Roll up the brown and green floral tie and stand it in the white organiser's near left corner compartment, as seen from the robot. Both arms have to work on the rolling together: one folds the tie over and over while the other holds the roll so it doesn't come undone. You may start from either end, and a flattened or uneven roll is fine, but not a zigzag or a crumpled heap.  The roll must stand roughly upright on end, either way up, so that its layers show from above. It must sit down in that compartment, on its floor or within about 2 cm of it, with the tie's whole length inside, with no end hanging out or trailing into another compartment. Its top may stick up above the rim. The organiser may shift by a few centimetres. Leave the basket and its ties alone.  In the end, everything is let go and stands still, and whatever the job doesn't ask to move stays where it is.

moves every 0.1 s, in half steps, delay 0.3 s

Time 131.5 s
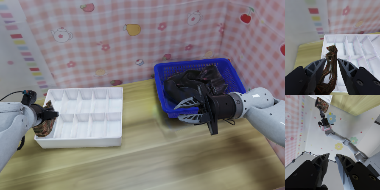C552 R526629330405482473519534408021e620623279 L415672361496576565600502504032e409610240

L497482495516494496500
L499486498518494494500
L500492494516494494500
L500492494516494496500
L499494496509498498500
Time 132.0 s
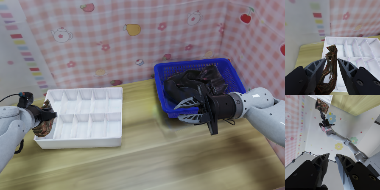C552 R526629330405482473519534408021e620623279 L414669360496569572600498508032e408610236

hold
hold
hold
hold
hold
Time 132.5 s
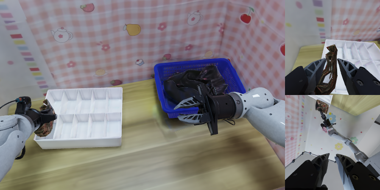C552 R526629330405482473519534408021e620623279 L414668359496565576599496509032e406611232

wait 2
L501502498504500499500
L501506496508500500500
L502516494
L503522495502500499500
L502518494
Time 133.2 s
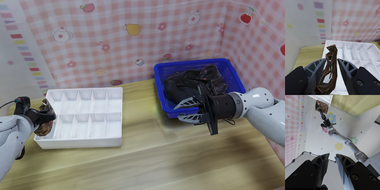C552 R526629330405482473519534408021e620623279 L414668359495562578599496510032e406611231

L500514492
L498508491
L501506490
L501504490
L501504488
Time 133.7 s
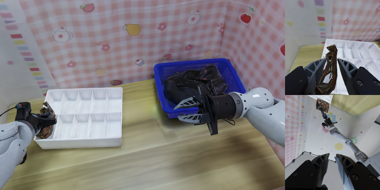C552 R526629330405482473519534408021e620623279 L414671358496561579599495509032e406612229

L501504488
L501506490
L500506494
L499504496
L499504498
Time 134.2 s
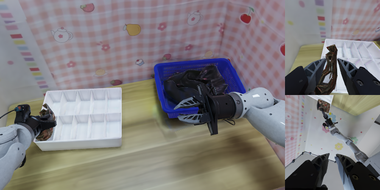C552 R526629330405482473519534408021e620623279 L414671355496561579599495509032e405612227

L499504498
L501504498
L501504498
hold
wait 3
L498492508491498502500
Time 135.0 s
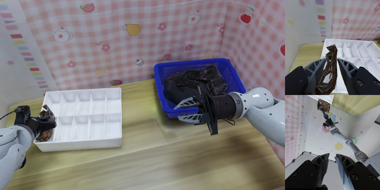C552 R526629330405482473519534408021e620623279 L414671355496561579599495509032e405612228

L496482514481498501500
L496472522480498499500
L490472520478496498500
L487480511478496498500
L484480506480496499500
L484494504482498499500
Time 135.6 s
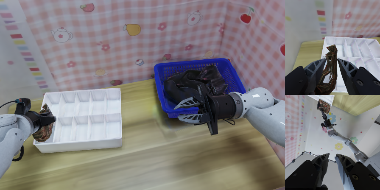C552 R526629330405482473519534408021e620623279 L413670356494574567599497512032e407610234

L490502508487500501500
L496514507494500500500
L498518506
L504514509
L507510512e504486516
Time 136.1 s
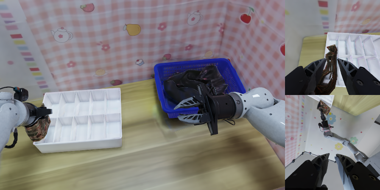C552 R526629330405482473519534408021e620623279 L410670356494583556599498514032e410608242

L510502515e506482518
L507498514
L505498512
L508496510
L506496510
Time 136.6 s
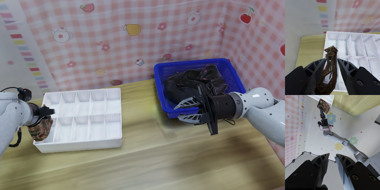C552 R526629330405482473519534408021e620623279 L412673359494583555599498514032e411607244

L507496512
L506496510e503486511
L506496510e503482511
L503496511
L504496509
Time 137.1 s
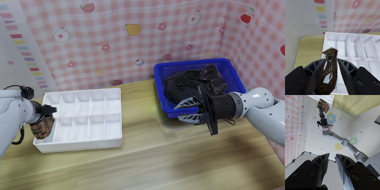C552 R526629330405482473519534408021e620623279 L413673360494583555599498514032e412606246

L503496505
L501496502
L501496502
L501496504
L501496502
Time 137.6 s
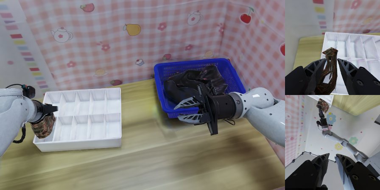C552 R526629330405482473519534408021e620623279 L413673361494583555599498514032e412605247

hold
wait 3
L501504496506500500500
L503510490512500501500
L501520482515500500500
L503524480516502500500
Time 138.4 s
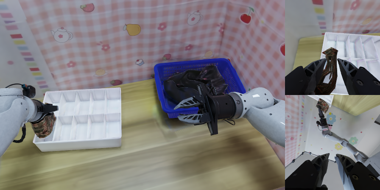C552 R526629330405482473519534408021e620623279 L414672362494582558599498514032e411605246

L503528480516502500500
L505532483513502499500
L504526486506502500500
L501520488504502501500
L502518492506502502500
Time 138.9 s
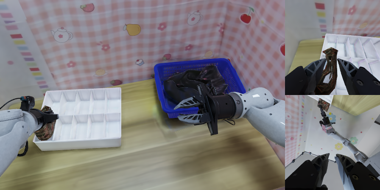C552 R526629330405482473519534408021e620623279 L414676359494572569599496513032e408608238

L501522490506500500500
L502516492
L500514494
L501512496
L501516496502500501500
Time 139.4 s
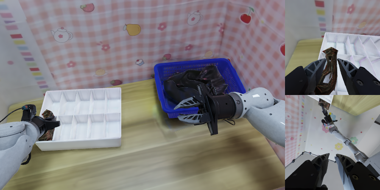C552 R526629330405482473519534408021e620623279 L414680357494568573599496512032e407610235

L501516496
L502516494
L501510496
L501506498
L501506498
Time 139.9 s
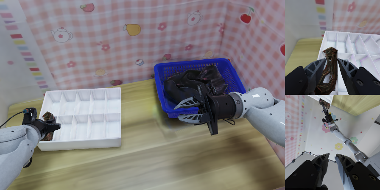C552 R526629330405482473519534408021e620623279 L414682357494567574599496512032e407611235

L502506499
L502504499
hold
hold
hold
L501506498
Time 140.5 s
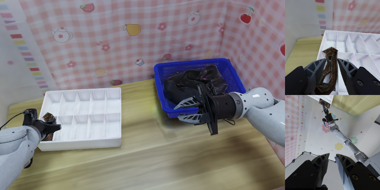C552 R526629330405482473519534408021e620623279 L414683357494567574599496512032e407611235

L501510498
L498512499
L498506501
L499506502
L502508501
L500508500
hold
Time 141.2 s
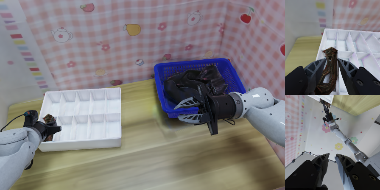C552 R526629330405482473519534408021e620623279 L414685357494567574599496512032e408612235

hold
hold
hold
L499500502502500501514
L500500500502500501512
L502502499500500500508
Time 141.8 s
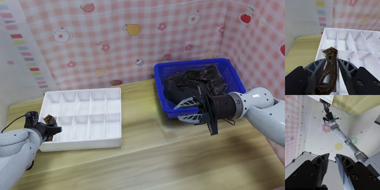C552 R526629330405482473519534408021e620623279 L414686357494567574599496512032e408612236

L500500500
hold
hold
hold
L500498500
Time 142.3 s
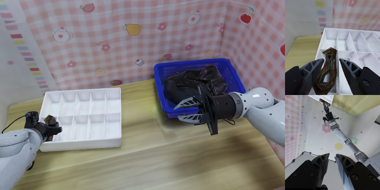C552 R526629330405482473519534408021e620623279 L414686357494567574599496512043e408612235

L500484500
L500472500
L499448502
L500432500
L506408502
L510396503
L514388504
